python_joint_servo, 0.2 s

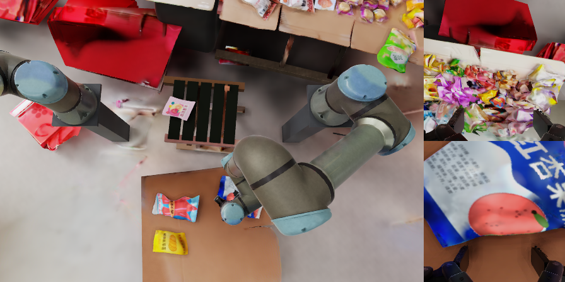R joints 212 -22 110 -179 -91 -15, -381 -101 166, 0 0 -100, -68 -74 0, 80. L joints 71 -128 111 -104 -83 -15, 374 510 930, 51 -2 -86, 1 100 -2, 87. Camera -304 -23 1426, 18 -1 -98, 0 -100 1
right.servo_j([3.702, -0.388, 1.921, -3.117, -1.583, -0.257])
right.gripper.move(0.080)
left.servo_j([1.245, -2.227, 1.943, -1.820, -1.440, -0.268])
left.gripper.move(0.087)

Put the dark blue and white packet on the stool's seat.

right.servo_j([3.672, -0.379, 1.926, -3.130, -1.579, -0.471])
left.gripper.move(0.088)
